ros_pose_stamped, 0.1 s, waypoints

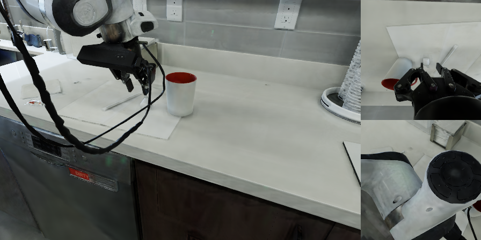R 647 -107 77, 32 1 -95, -5 100 0, 48. Camera 139 -476 352, 78 35 -52, 43 -90 2
pose: {position: {x: 0.6466, y: -0.1069, z: 0.0775}, orientation: {x: -0.026, y: 0.987, z: 0.003, w: 0.162}}
gripper: {position: 0.0480}

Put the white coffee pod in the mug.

pose: {position: {x: 0.6693, y: -0.1112, z: 0.0313}, orientation: {x: -0.026, y: 0.986, z: 0.004, w: 0.163}}
gripper: {position: 0.0481}
